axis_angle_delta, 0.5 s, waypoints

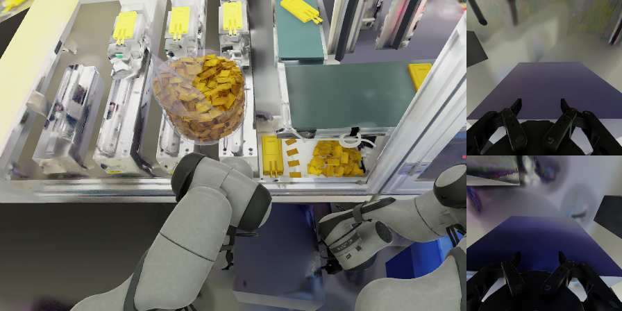R 315 -215 285, 3 40 -92, -100 0 -3, 88. L 336 128 289, -1 -40 -92, 100 -5 1, 88. Camera 10 18 1558, 53 7 -85, -1 -100 -9

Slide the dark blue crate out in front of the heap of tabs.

right position: -7.8 -6.7 0.3; rotation: -0.96 0.27 -0.07 4.2
left position: -7.3 -11.5 0.4; rotation: -0.94 0.04 -0.34 2.8
